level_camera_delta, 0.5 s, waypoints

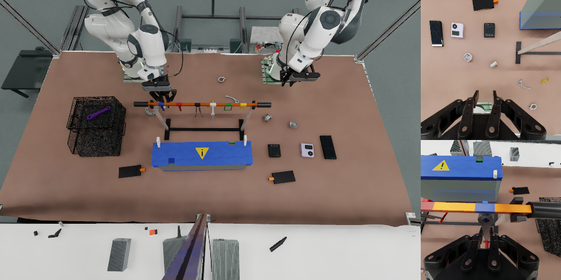R -230 795 455, 0 91 -42, -100 0 -1, 20. L 416 770 572, 1 100 -1, -100 1 2, 40. Camera 1050, 0 95 31, 100 0 0

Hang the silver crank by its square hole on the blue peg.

R500502500500500500516 L500500500501500500500
